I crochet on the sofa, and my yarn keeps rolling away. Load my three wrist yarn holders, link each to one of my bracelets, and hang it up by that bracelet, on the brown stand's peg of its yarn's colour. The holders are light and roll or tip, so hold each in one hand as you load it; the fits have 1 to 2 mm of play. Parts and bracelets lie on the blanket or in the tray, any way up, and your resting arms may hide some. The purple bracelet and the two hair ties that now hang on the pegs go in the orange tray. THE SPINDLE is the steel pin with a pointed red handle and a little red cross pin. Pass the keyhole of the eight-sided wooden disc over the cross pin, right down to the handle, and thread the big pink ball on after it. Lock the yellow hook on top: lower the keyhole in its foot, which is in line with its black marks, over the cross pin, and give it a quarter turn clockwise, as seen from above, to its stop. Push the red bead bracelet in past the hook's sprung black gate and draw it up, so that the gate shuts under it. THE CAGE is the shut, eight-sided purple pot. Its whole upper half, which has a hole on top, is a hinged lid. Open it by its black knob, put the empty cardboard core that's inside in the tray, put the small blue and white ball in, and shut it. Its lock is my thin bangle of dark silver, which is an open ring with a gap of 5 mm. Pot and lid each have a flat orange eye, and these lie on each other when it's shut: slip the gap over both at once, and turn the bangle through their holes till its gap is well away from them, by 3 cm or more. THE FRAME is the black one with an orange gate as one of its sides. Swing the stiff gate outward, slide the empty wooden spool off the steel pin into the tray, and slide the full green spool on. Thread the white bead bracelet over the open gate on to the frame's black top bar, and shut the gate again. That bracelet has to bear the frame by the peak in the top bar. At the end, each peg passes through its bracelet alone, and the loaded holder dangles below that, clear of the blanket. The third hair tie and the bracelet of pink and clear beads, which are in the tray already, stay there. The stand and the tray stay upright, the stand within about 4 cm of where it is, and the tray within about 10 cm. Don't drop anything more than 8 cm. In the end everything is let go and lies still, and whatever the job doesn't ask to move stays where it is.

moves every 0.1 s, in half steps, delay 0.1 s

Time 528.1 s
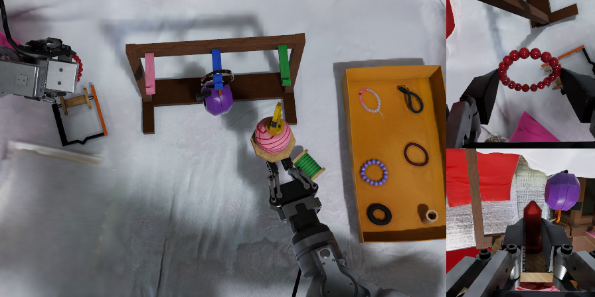C572 R523769341466513593406500466016e618718228 L439742364530585543489548413059e380647255

L585470467498474474490e488524479
L585474463498474474490e488530479
L588478459496474474490
L589476463496474474490
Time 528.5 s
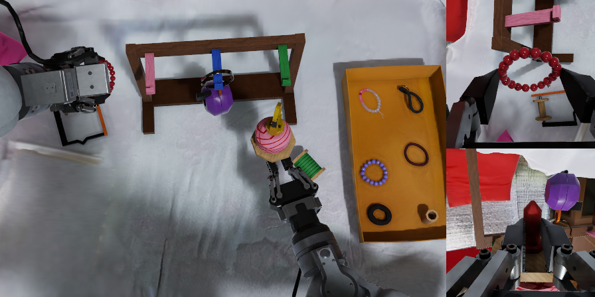C572 R524769341466513593406500466016e618718228 L454736358536580548516546413059e378651251

L589478463496474474490
L586482461496474476490
L586484461496476476490
L590484461496476474490
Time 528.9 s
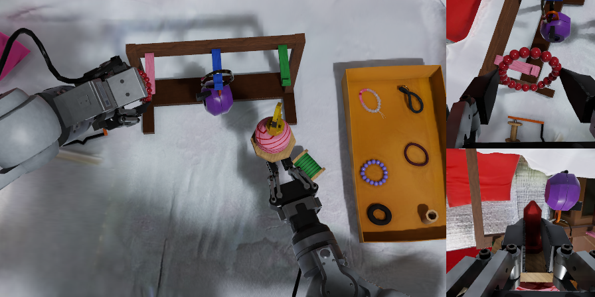C572 R524769341466513593406500466016e618718228 L471731352540574555542538418059e378654251

L588486461496474474490
L590488459496474476490
L590490459496476476490
L590490459496476474490
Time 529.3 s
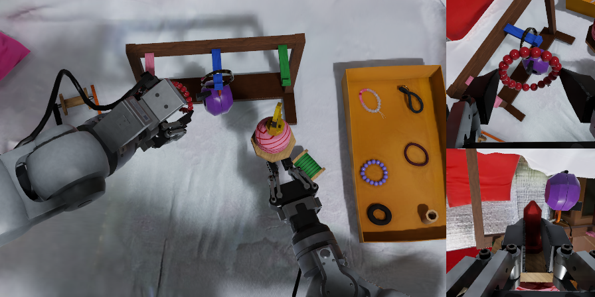C572 R524769341466513593406500466016e618718228 L487728346541568561565526428059e381659256

L586490461496474474490
L588492461496474474490
L585494463498474474490
L581496463496476476490
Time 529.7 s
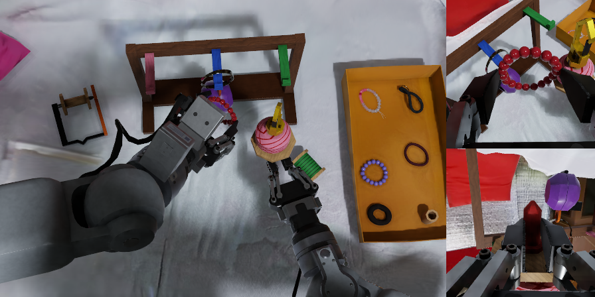C572 R524769341466513593406500466016e618718228 L504726339539561569581511443059e389666267

L571498464496480480490
L565496471498480482490
L548500478497484484490e550556528
L540500481497490488490e539548517
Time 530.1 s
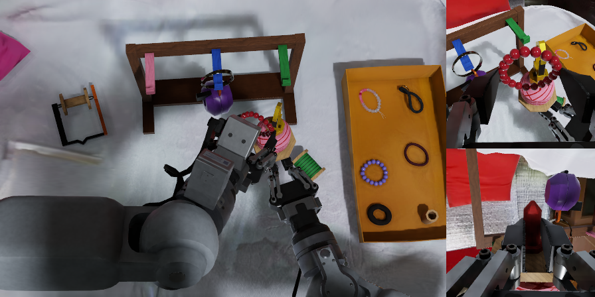C572 R524769341466513593406500466016e618718228 L517725333537557574590498456059e400675277

L517502491497492494490
L508500497
hold
hold
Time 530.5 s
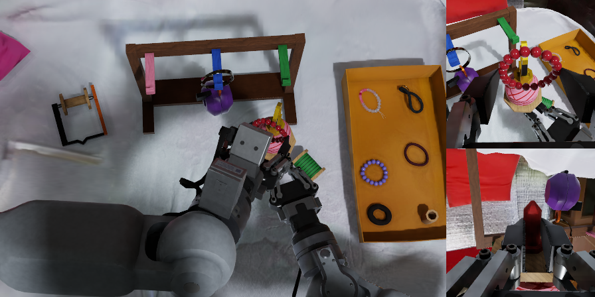C572 R524769341466513593406500466016e618718228 L521725331536556574591494460059e405681279

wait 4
L503502508
L505504512
L505504514502498502490
L505502512
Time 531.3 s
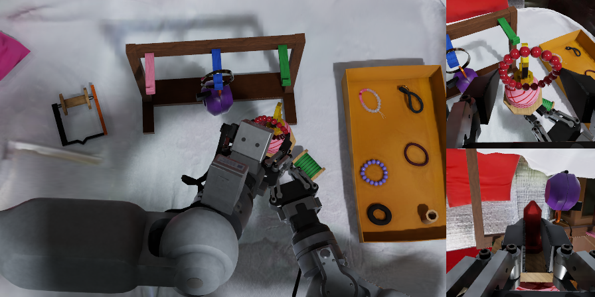C572 R524769341466513593406500466016e618718228 L521726333535557574592494461059e405681280

L507502513
L505504514
L505502510502500502490
L501500506
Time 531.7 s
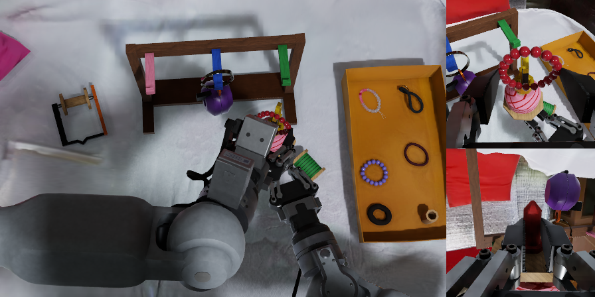C572 R524769341466513593406500466016e618718228 L523727335535557575592495461059e407681281

hold
hold
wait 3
L501498506
L503500510
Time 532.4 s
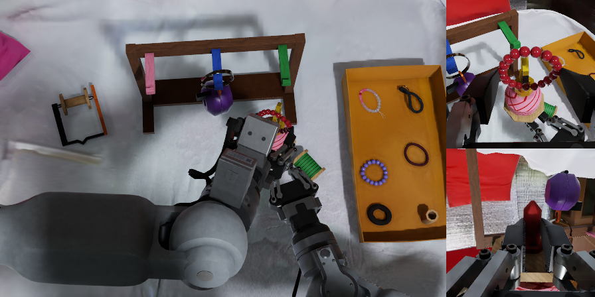C572 R524769341466513593406500466016e618718228 L523726336534556575592496461059e408681282

L503500510
L505500510
L505500510
L505500510500502498490
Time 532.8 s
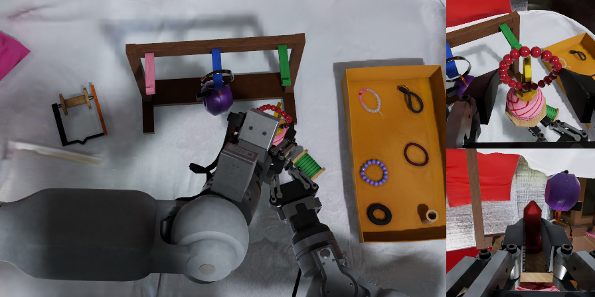C572 R524769341466513593406500466016e618718228 L523727338534556575592496461059e408681282

L505500510
L501500512
L503498512
L503498512500502500490
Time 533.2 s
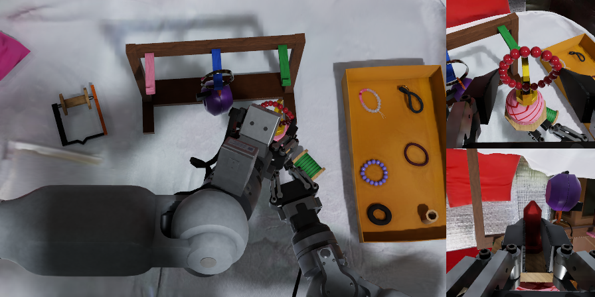C572 R524769341466513593406500466016e618718228 L524727340535556575592496461059e408681282

L505498514
L503498512
L503498514
L505500512500502500490
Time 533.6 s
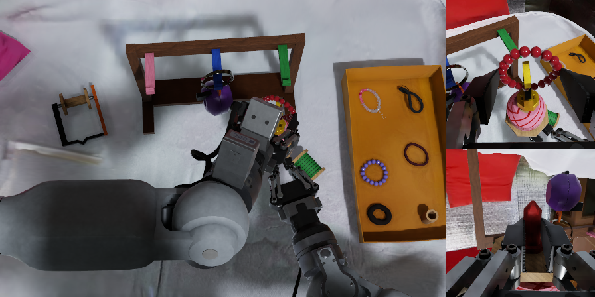C572 R524769341466513593406500466016e618718228 L525727342536556575591496460059e409680282

L503500512
L503496510500504498490
L503490510500506498490
L501488512500506500490
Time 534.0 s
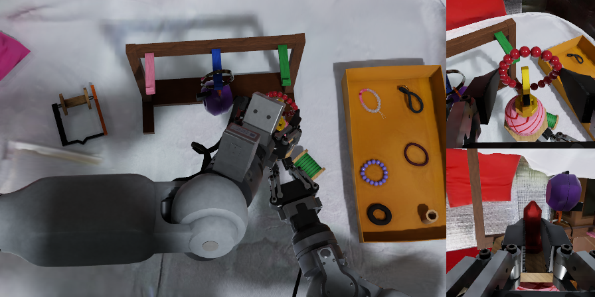C572 R524769341466513593406500466016e618718228 L526727344538556574590495457059e408680283

L499488508
L498490502
L498490498500502498490
L500490496
